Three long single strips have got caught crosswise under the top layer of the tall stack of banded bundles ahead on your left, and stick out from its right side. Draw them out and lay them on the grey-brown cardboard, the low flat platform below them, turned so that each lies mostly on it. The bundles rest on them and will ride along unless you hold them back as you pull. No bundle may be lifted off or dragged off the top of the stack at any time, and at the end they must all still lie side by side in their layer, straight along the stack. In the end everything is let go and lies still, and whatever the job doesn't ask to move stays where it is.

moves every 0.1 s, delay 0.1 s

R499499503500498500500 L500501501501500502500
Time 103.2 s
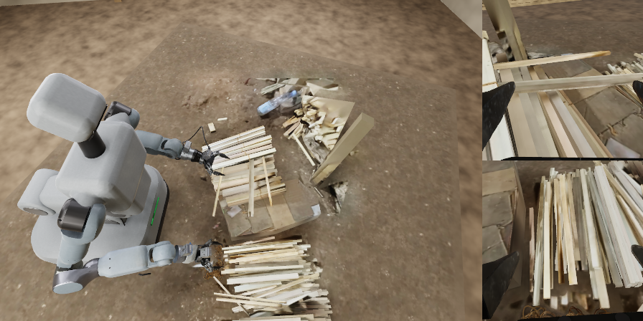C558 R483826311581558507508500400102e333771284 L487789417594528479476506403102e327766453

R499498506499496500500 L500501501503500504500
R497497514498491500500 L500500503506500507500
R495495521498487501500 L500500503509500510500e516503517
R494493526497484501493 L500499504512500513500e525508521
R494491529497483500493e516487466 L499499502513501515500
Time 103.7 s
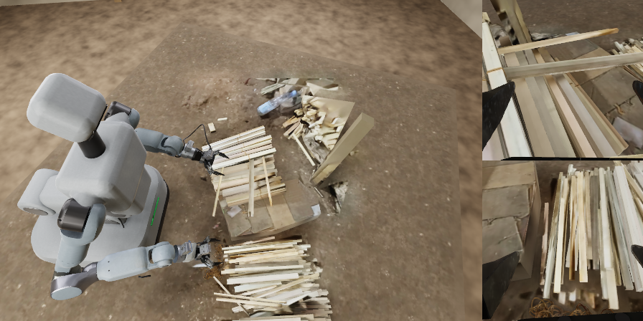C558 R481825317579559517522498402101e335769279 L486793420588544484476513404102e333765459

R493491531497482500490e519486464 L500497502512502515500
R493492531497481500494 L501497502512503515500e623432636
R493491531497481500493 L496507507518506520500e645405626
R493492530496481501495 L492512514522506524500e647397593
R493491530496482501493 L492513525526507525500e635394561
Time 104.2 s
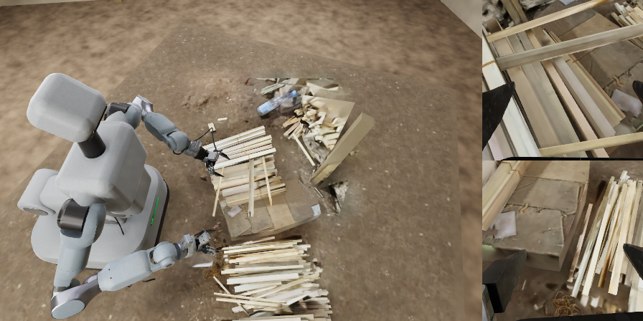C558 R478822333569562538552494415089e344763264 L486793415575565486467518407102e366754490

R494491530497482500495 L493512534527507524500e619390536
R494491530497481500493e533491479 L494511540528508524500e606382518
R494492529496481500495e536491481 L495511545529509525500e600369503
R494493529496482500493 L495511551530512526500e596351489
R494493530497482500495 L497510560532514527500e596324469
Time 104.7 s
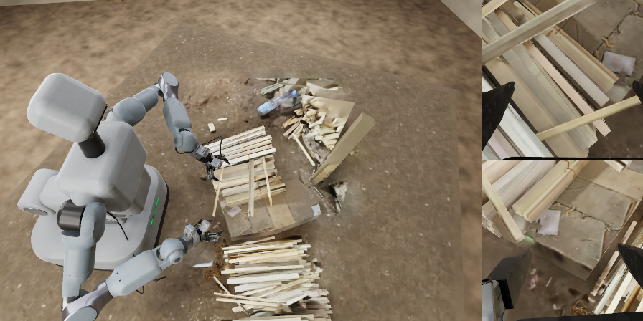C558 R474817351551565556579490439079e361760255 L483798409554583489445525420102e410724500

R494493529497482500493 L499508569534516527500e589312451
R495494528496482500495 L503506581537518527500e580302432
R495494528496482501493e542499499 L509502597539520524500e565302418
R496493530497482500495e544499502 L518496611540520521500e547313409
R497493526497484500494 L526490614537519517500e528339409
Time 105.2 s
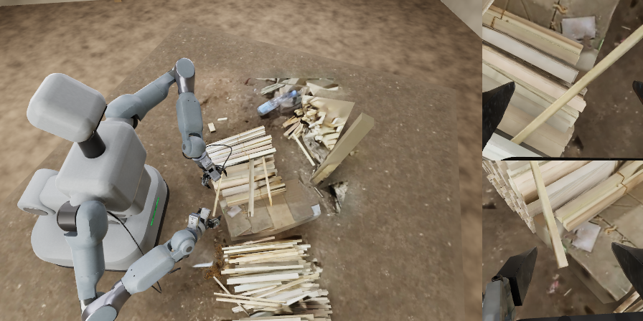C558 R470814367530569565594489468070e378760255 L474807402525596492416518449102e436691485

R496495524498485500500 L530485604532518514500e514377418
R499496516498490500500 L527483575522515510500e505424436
R500498510499494500500 L516491536511513507500e505465456
R500499505499497500500 L504500511504509505500
L502501506503505503500
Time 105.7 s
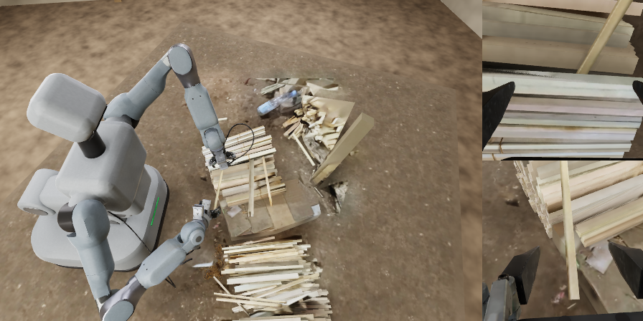C558 R468812375519571568598489484066e389761257 L480805428509598517403513477102e444655460

L501500502501502501500e503492482
Le502493485
L501499503
hold
hold
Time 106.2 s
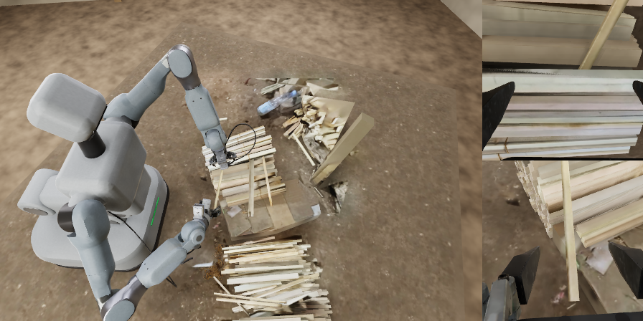C558 R468812375519571568598489484066e390761258 L481805429508598518403511481102e446654454

hold
R501506505 L499508499
R502511510 L497517498
R503518517 L494528498e518513477
R504523521501499500500 L494534499e521515471
R504523521501499500481 L495527508
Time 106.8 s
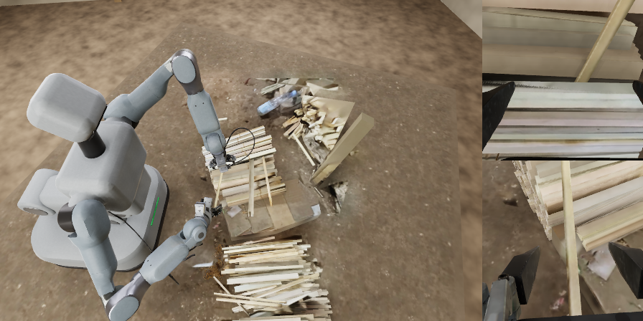C558 R470818382519571568598488485066e392764262 L480814427509598517403512481102e449657450

R504521517500500500481 L495519513
R504514512500501500479 L498509511e504502492
R502509508500500500489 L497505510e502498490
R502505504500500500460 L499501506
R501502502500500500460 L499500503
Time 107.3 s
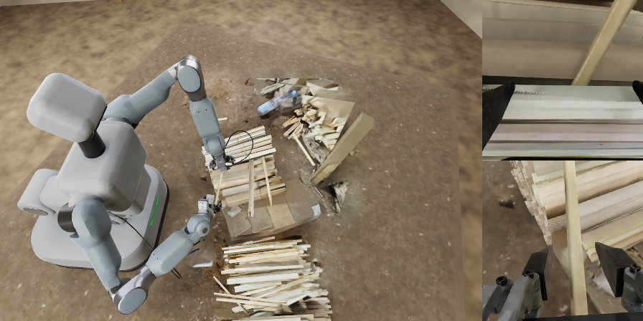C558 R471825387518571568598489485031e394768267 L479819432508598518403512481102e452659445

R501500500500500500469
R500500500500500500489
R500501495500500500490
R499501489500500500490
R497502475
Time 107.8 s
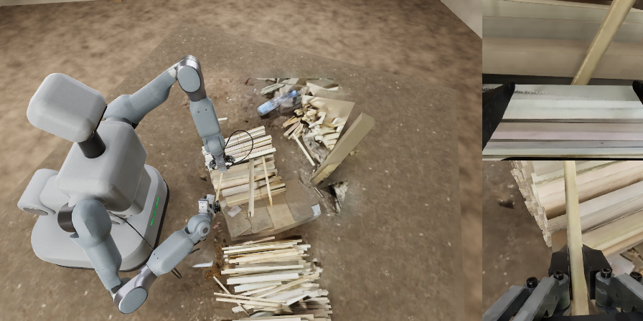C558 R471825386519571568598488485011e393767265 L478819432508598517403512481102e452659445

R495503465
R495504457 Le501499494
R495506453 Le501499494
R495506451
R494506452
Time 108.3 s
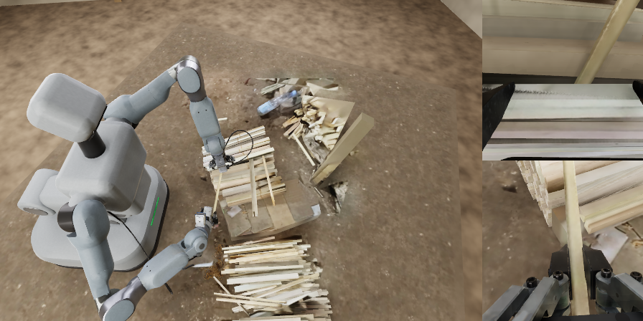C558 R468826367518570569598488486012e386760256 L478819432508598518403512481102e452659444

R496506454499503501490
R498507457499505501490
R507509466499511502490
R514511473499517503490
R520511485499522503490
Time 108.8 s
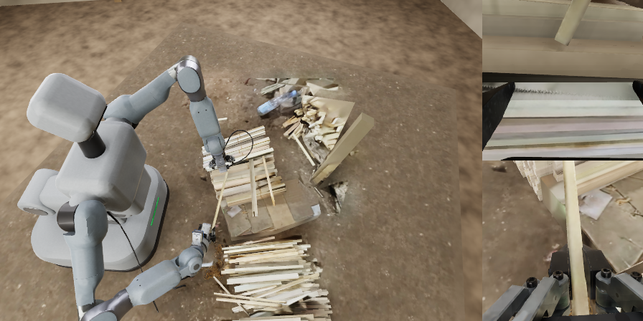C558 R471830349527572565595491471011e378755250 L478819432508598518403512481102e452659444

R524511493499524504490
R527508509501525504490
R530508516500525504490
R530510527500524504490e507538540
R532512534501523503490e521532540
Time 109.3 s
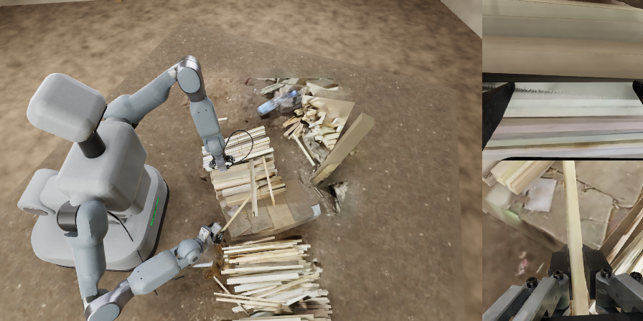C558 R484836349545575548576495435011e376764259 L478819432508598518403512481102e452659444

R529517541500520503490
R528521543499518504490
R528523545499517503490
R528525544499517503490
R523527541499517504490e524519562
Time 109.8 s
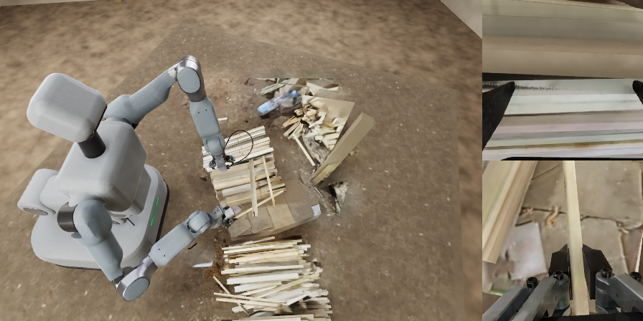C558 R500846370556578527545498411011e392778283 L478819432508598518403512481102e452659444

R524525536499516503490e524512558
R518521524499511502490
R511519515500507502490
R505515503499504501490
R502508500e516493494
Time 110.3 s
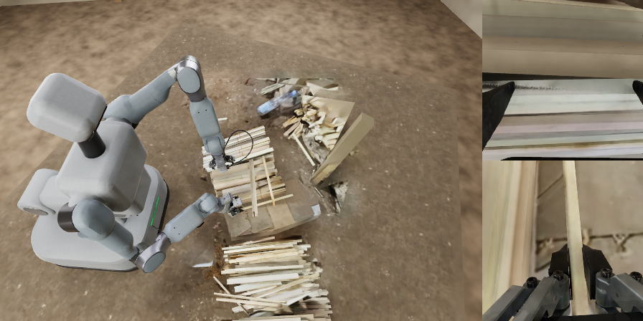C558 R507855382557580517529499404011e400783304 L478819432508598518403512481102e452659444

R501503498e515493489
R502500496
R500501498
R500501498
hold
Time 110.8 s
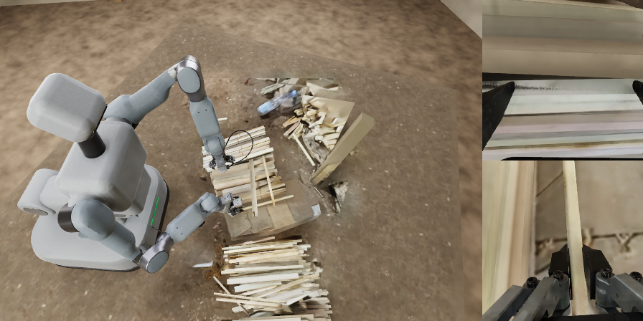C558 R507856382557580516528499404011e404781303 L478819432508598518403512481102e452659444

hold
hold
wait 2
R500499500500500500519
R500499500500500500519
R500496500500500500516e512493490 L501498498
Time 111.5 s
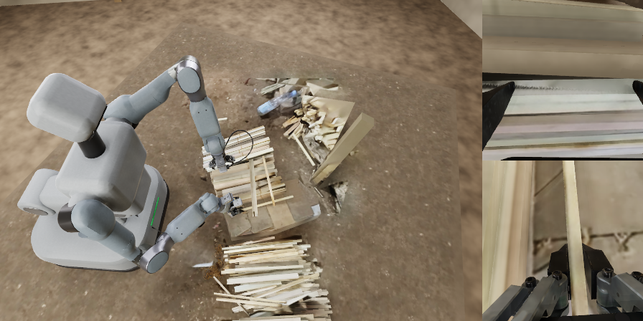C558 R507856381557580516528499404019e404781302 L478819432508598518403512481102e452659444

R500493500500500500505e516490487 L501496496
R502482499500495499500 L506492494
R500475500501491499500 L510488493
R500468496501485497500 L520485497
R498463496501480497500e526466450 L526483501
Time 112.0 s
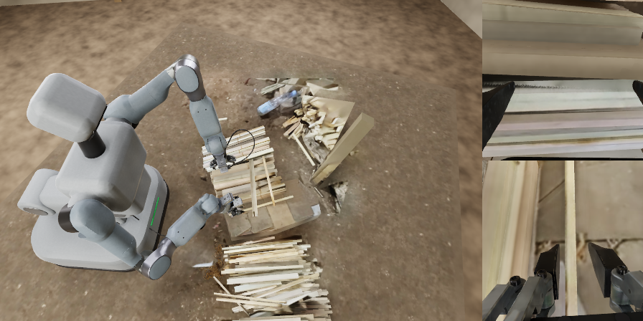C558 R507848381555580524539500408029e411774291 L481815430507598518402510480102e451656442

R498460492500477496506e531455445 L532483506
R499456492500475495506 L534485509
R496458493500475496516 L536488510
R496459492500476496513 L537490510
R499460492500476495520e524444468 L537491510
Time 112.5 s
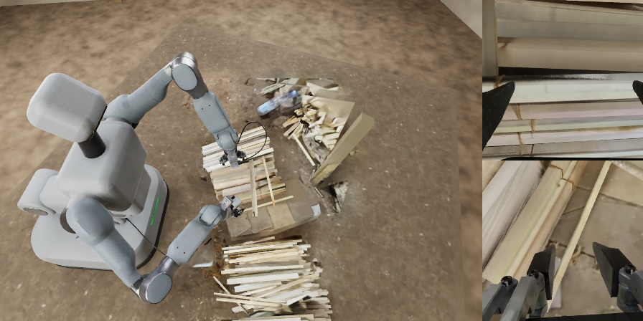C558 R505831378546577544571498429040e420756270 L495808433507598518403511481102e450654442

R501462491500476496514e524442474 L536493511
R508465489499475496515 L536494511e506511504
R514469490500476496509 L536494511e506513505
R523476489500477496507 L533495509
R529481489500477496500 L531495508
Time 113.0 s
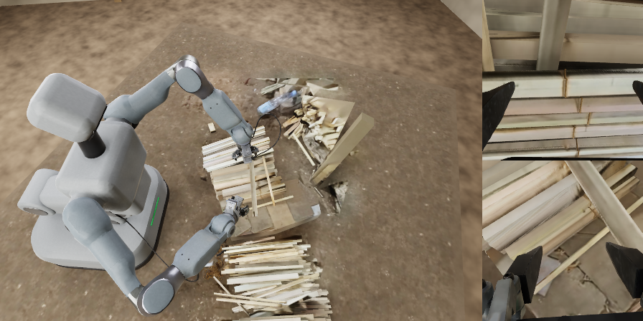C558 R506813377526573563594494468063e431733262 L512805438508598518403511481102e452657442

R534488490499478496500 L522497506
R536493491499480496500 L515498505
R529497493499487497500 L506501502
R522500493499493499500 L502501501e501504505
R510501497499497500500 L499502500e500503506
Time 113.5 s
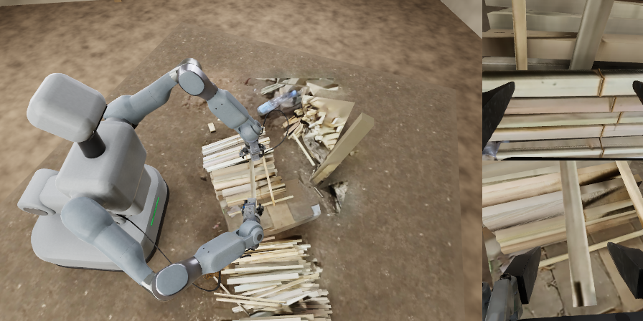C558 R519807375507572569599489501065e442726271 L520803440508598518403512480102e454660441

R505502499 L499502500
L499502500
L499502501
hold
hold
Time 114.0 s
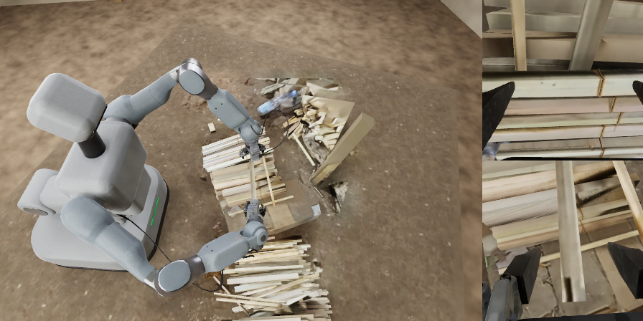C558 R521807374507572569599489502065e444726274 L520803440508598518403512481102e454661442

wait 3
R499505505 L500507499
R499510509 L501514498
R498519517 L500523500500499500500
R499524521501499500500 L500527501
R498524521501499500492 L498521505
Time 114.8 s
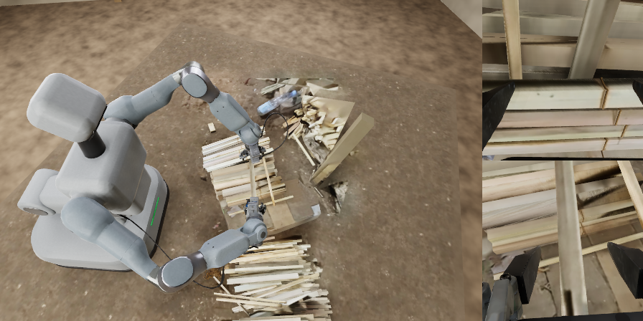C558 R521813381506572569599488503065e445728278 L520811440508598518403512480102e456665443

R500521517500500501492 L497513509
R500515511500500501491 L499505509
R500510508500500500495 L498503509
R501506503500500500460 L499501505
R500503502500500500460 L499501504
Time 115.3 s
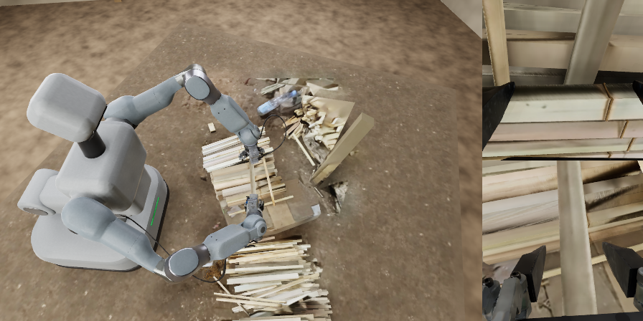C558 R521820386506572569599488503050e447732284 L519814443508598517403512480102e457668444

R499501501500500500460 L499500502
R499501500500500500474 L499500502
R501501495500500500475 L499500502
R502501490500500500475
R507501478
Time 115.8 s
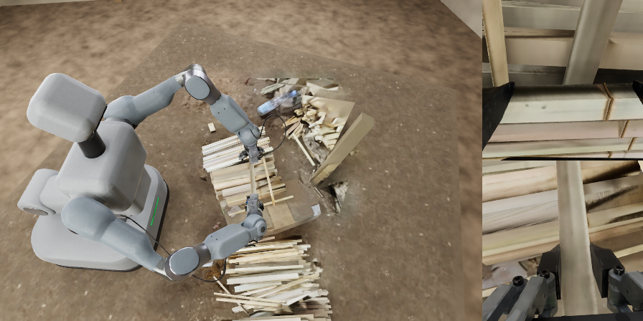C558 R521820386506572570599488504026e447733285 L519815443508598518403512480102e457668444

R512501465
R518502456
R521501453
R517504452499504500490
R512506453499506500490
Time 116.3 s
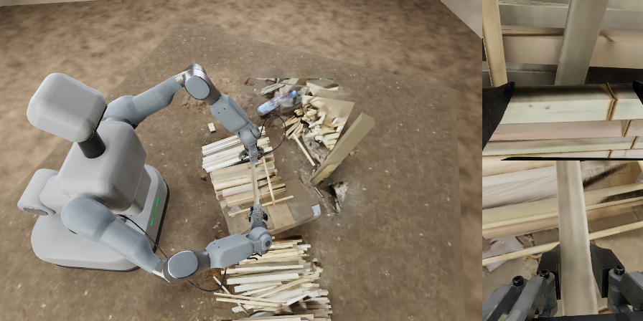C558 R527821368506572569599488503026e444733280 L519815444508598518403512480102e457668444

R498512456499511502490e477508468
R486518460500516503490e467512457
R477520468501521503490
R474519476501523503490
R477513493501524503490
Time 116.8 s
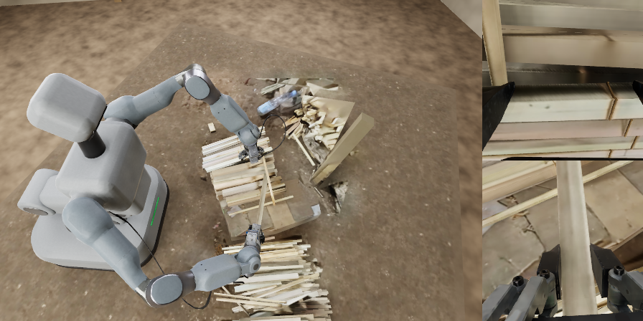C558 R524830346525574562595491471026e432736265 L519815444508598518403512480102e457668444

R482509504501525504490
R486506522501524504490
R488508530501524503490
R486515540501523503490
R483522547501523504490
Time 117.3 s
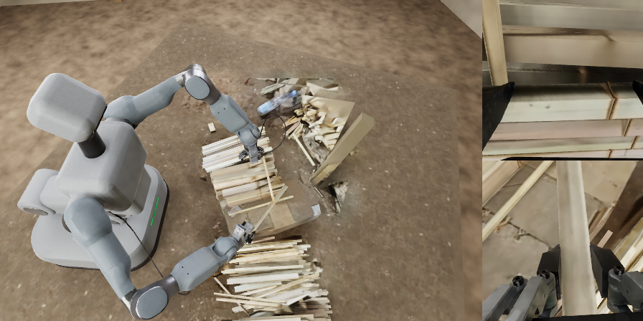C558 R519836349545577546575495434026e421745260 L519815444508598518403512480102e457668444

R482527547501524504490
R482530544501525503490
R485529535501523504490
R488527529501522504490e495532545
R496520515500516502490e500518532
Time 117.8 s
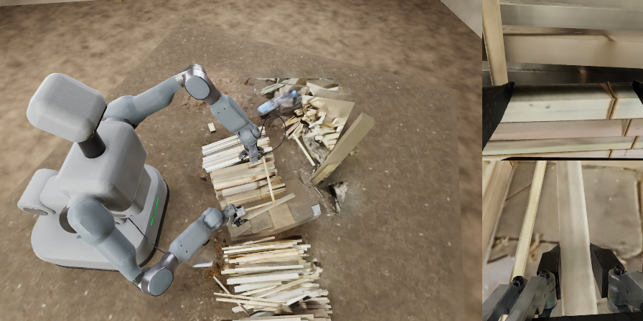C558 R512850368556580523540498409026e417766279 L519815444508598518403512480102e457668444

R497517510500510502490
R499513501500505501490
R500507501
R501502499
Re505496499
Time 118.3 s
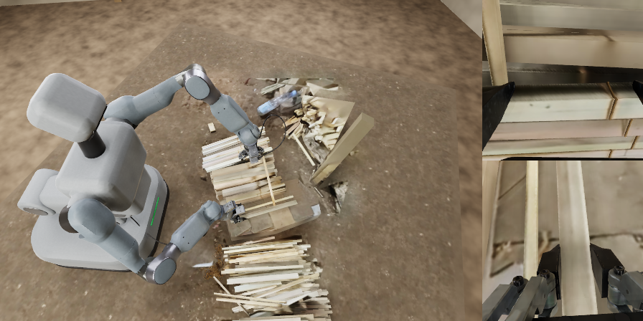C558 R511856371557581516528499404026e416770288 L519815444508598518403512480102e457668444

Re505496499
hold
R502499498
R501500498
hold
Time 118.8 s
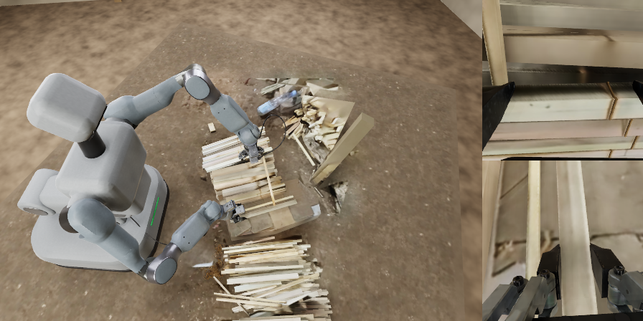C558 R510856372557580516529499404026e417770288 L519815444508598518403512480102e457668444

hold
hold
hold
R500499500500500500518
R500499500500500500518
R500496500500500500516
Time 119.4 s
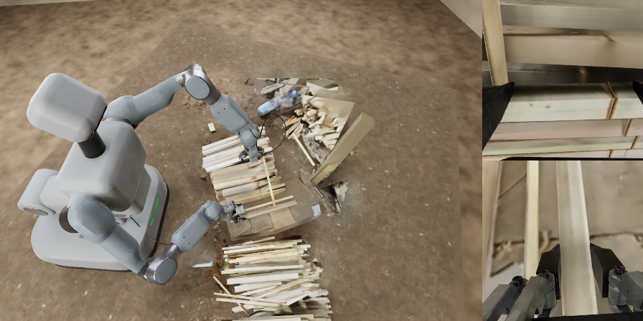C558 R511856371557580516528499404037e418769287 L519815444508598518403512480102e457668444

R500493500500500500505
R503484502499495499500e511488491
R507477504499491498500e516482486
R514469505498484495500
R516467508497479494500
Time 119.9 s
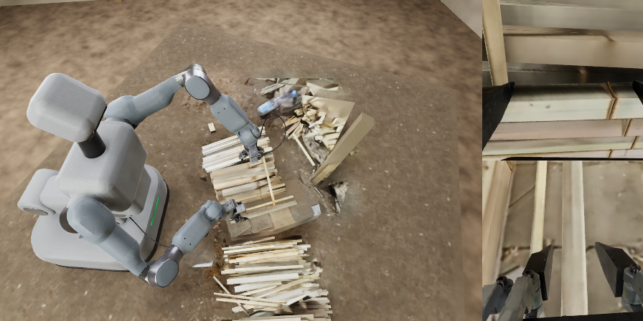C558 R513848373557579523540497409042e423762283 L519815444508598518403512480102e457668444

R519465507496476493500
R520464508496475493500
R521464506496474493511e531452486
R521464506495474493511e532450490
R523464502494475492515
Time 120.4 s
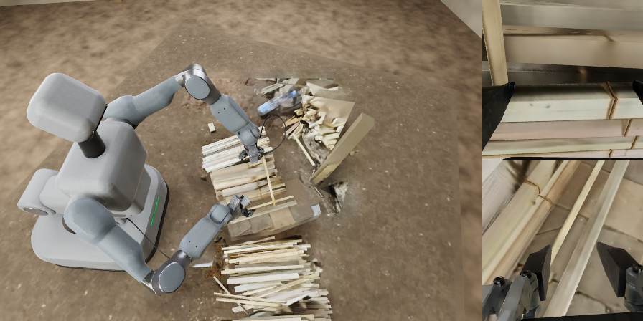C558 R521832379551575542573487433047e434747276 L519815444508598518403512480102e457668444

R522465504495475493510
R523467504496475493510
R525466504496475492506
R525468506495475493500
R528470506495475493500
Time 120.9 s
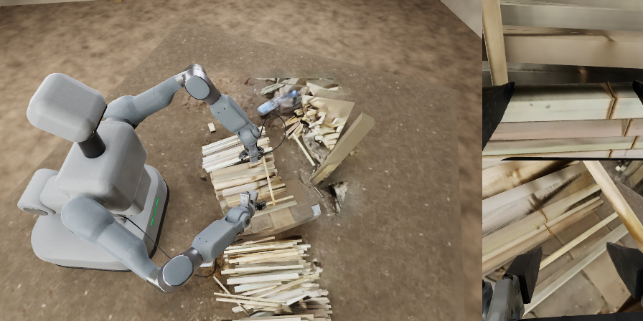C558 R531813385535573559594473479063e446726278 L519815444508598518403512480102e457668444

R530473505496477493500
R530478502496480493500
R523486501497486495500
R517491500498491497500
R509498499498496499500
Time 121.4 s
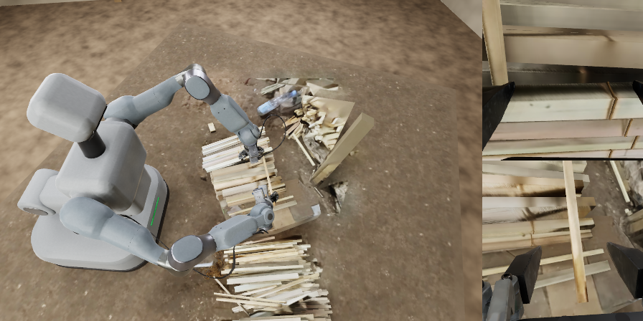C558 R540803389521573565592464512063e454718290 L519815444508598518403512480102e457668444

R505500499
Re499504499
Re499504499
R499500503
hold
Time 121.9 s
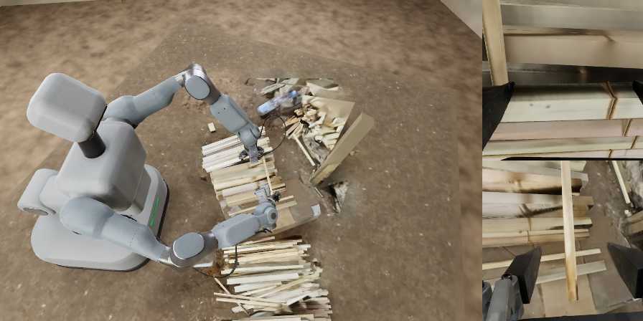C558 R542803389521574565592463512063e454719292 L519815444508598518403512480102e457668444

hold
hold
R501506504
R502510509
R502519517501500500500
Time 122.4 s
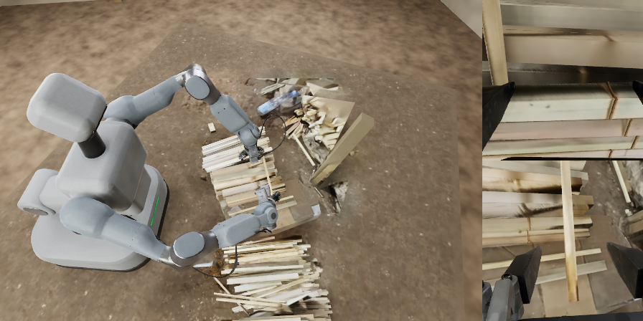C558 R542805390521574564592463513063e455721295 L519815444508598518403512480102e457668444

R504525521
R504526519501500500484
R505522515500500500484
R506516508500500500480
R504511506500500500489
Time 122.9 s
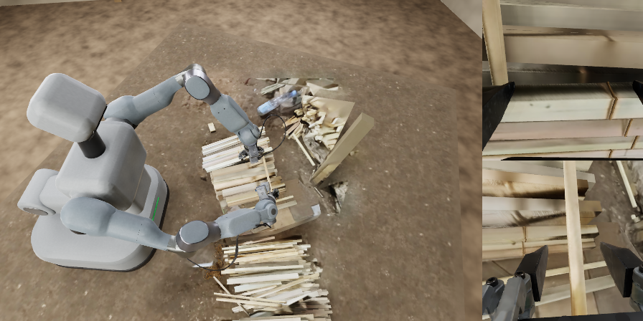C558 R544815399520572566592463513046e455727306 L519815444508598518403512480102e457668444

R503506501499501500460
R501503500499500500460
R500501500500500500469e498505500
R500500500500500500489e498505500
R501500496501500501489
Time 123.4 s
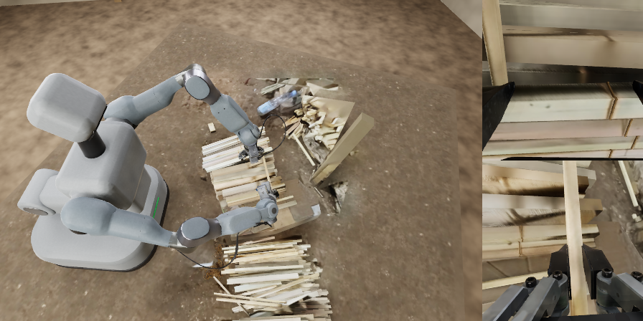C558 R545816400521573565592463513012e455729309 L519815444508598518403512480102e457668444

R503500492500500500489
R509501479
R513501469
R519503457
R522503453
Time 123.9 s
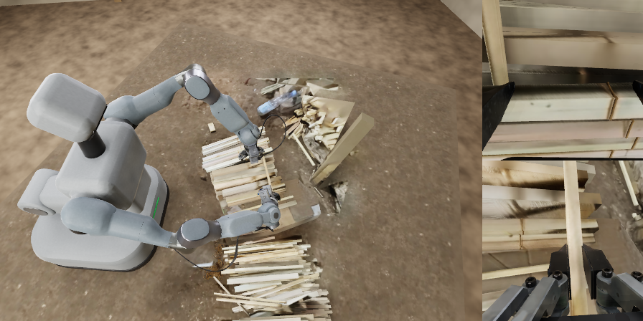C558 R547816392519572566592463514012e455730310 L519814443508598517403512480102e457668444

R522503453
R520502456
R517502459500504501490
R514503459500507502490
R502505466501513504490 L500500499
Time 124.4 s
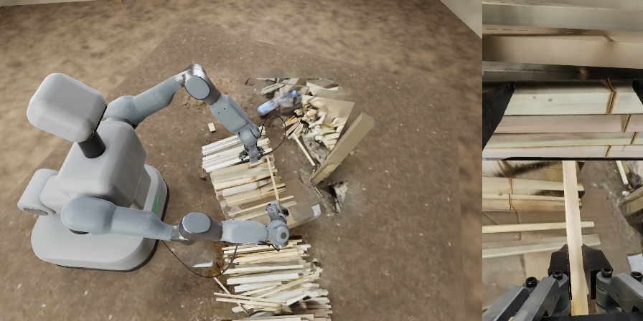C558 R556816371522573565592463510012e454731310 L519814444508598518403512480102e457668444

R493507475501517505490 L501499498
R477508484502520507490e477500408 L500493494
R468507497503520507490e472506427 L500488490500499500500
R465507508505520507490 L494478486499495500500
R467511508504520507490 L487472484498493499500
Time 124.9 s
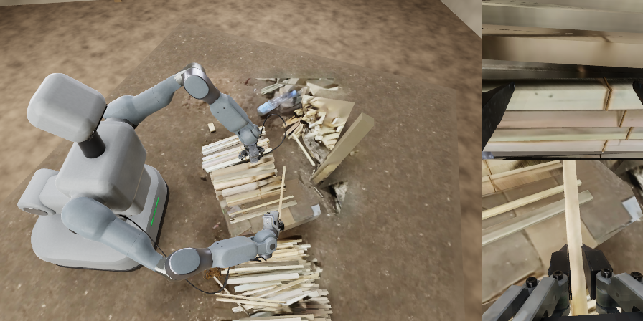C558 R550822359537575555592474472012e445733283 L518810442507598519404511476102e455665445

R468516507503521506490 L476474486497487498489
R468520507503522506490 L465481488496481498489
R465524508503523507490 L454491489495477499477
R466525509503523507490 L449496488495475498483e482481514
R466526510503523507490 L447499489495474498475e483480507
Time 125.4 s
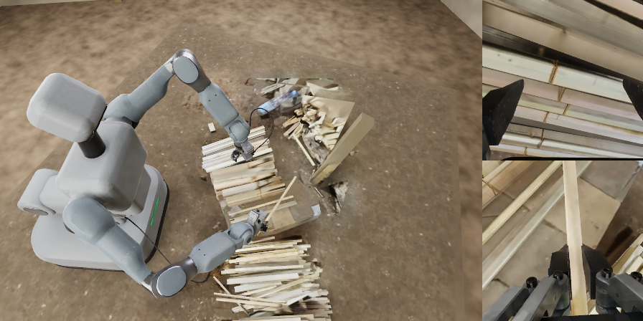C558 R535834359548579538575486435012e433745274 L501802437506599514420513442080e447655452

R468526509503523507490 L447499492495474499483
R468526510503524507490 L446501493495473499476
R468526510503524506490e480530515 L446502492495473498484e485485506
R470526508503522506490e486523515 L444503490495474498480e486488507
R475525505502519505490 L443503493496474498487
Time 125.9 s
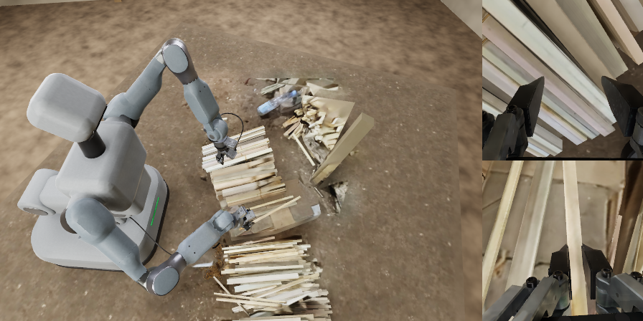C558 R519849360551584519541496409012e423760279 L476803434505600508458509410049e439649459

R483520504502513503490 L442505491495474499483
R490515502501508502490 L441506491495474499489e484513540
R499509497500505501490e505497502 L445506492495475499485e483522549
R503504499e510492499 L447505488494477499490
R505500497 L461503490496484499491
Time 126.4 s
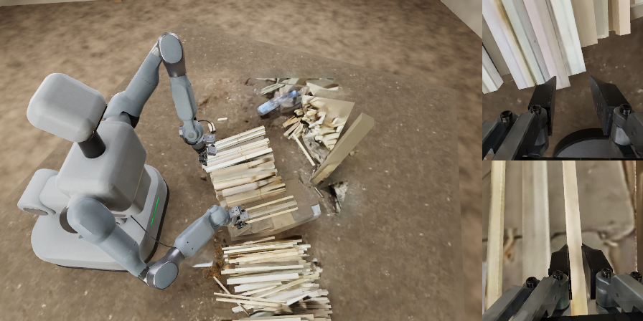C558 R513857362549586514528500404012e421765283 L450805431508600502504502400026e432653473

R504499496 L471503494498490500495e488526533
R504498497 L487502497499495500500e490522527
R504498497e504495497 L495501495
R504498497e504495497 L500499498
R505498496
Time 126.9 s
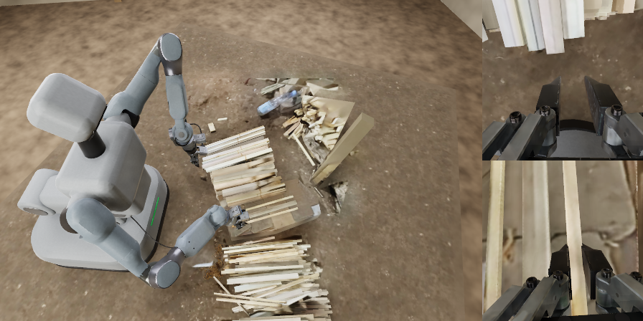C558 R513857362549586514529499404012e423763283 L443806431507600502513501401022e428659482

R503499497
R502499499
hold
hold
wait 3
R500499500500500500518 L501509501
